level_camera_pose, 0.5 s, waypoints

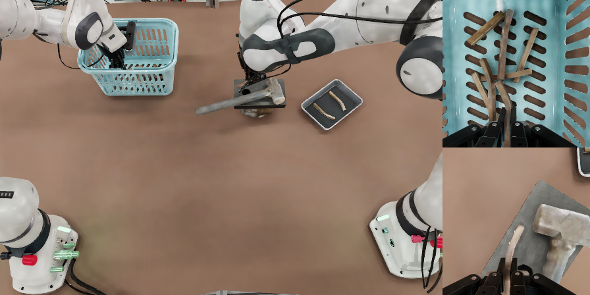R 88 945 728, 0 100 2, 53 2 -85, 9. L -366 1011 822, 8 100 0, 1 0 -100, 9. Camera 1071, -1 89 45, 100 1 0
R522736432500600502553502415009 L408753455508600500501500400009

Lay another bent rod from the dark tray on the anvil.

R521741432500600500552500415000 L408757453506600502501501400000
